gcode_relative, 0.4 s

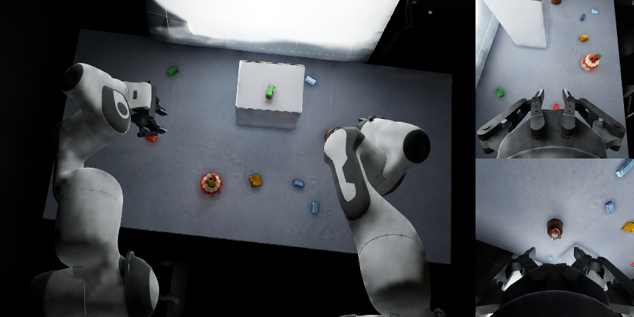R 738 -203 136, 35 24 -91, -57 82 0, 85. L 706 319 133, 3 -44 -90, -99 -12 3, 42. Camera 366 62 1308, 21 3 -98, 11 -99 0

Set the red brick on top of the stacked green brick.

T1 G91 G1 X0.0 Y0.0 Z0.0 A0.0 B0.0 C0.0 S84.6
T2 G91 G1 X-14.7 Y44.6 Z-28.2 A0.2 B-0.1 C-11.6 S41.7
